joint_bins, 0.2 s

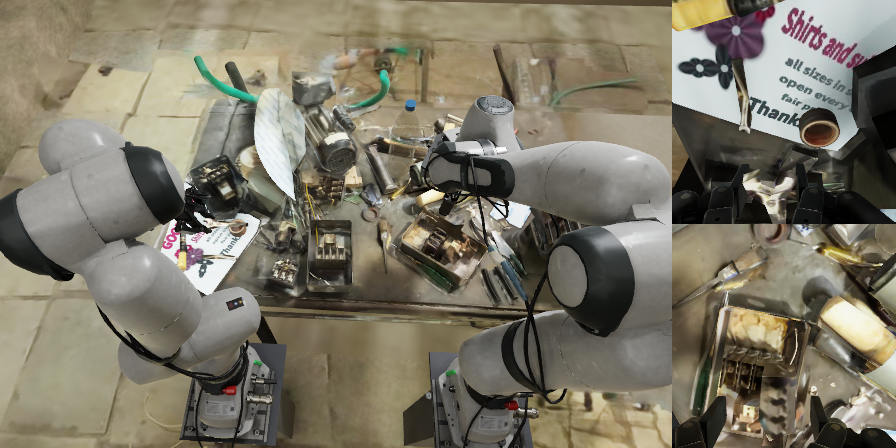R joints 19 -13 -10 -148 -1 136 -56, 422 -235 189, 0 4 -100, 90 -43 -1, 68. L joints 29 0 2 -145 -31 123 -39, 365 415 128, -2 -50 -86, 100 1 -3, 40. Camera -197 24 1115, 50 3 -86, 5 -100 -1

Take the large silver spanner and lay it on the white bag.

125 130 127 128 124 128 131 194 134 145 131 136 125 128 141 1
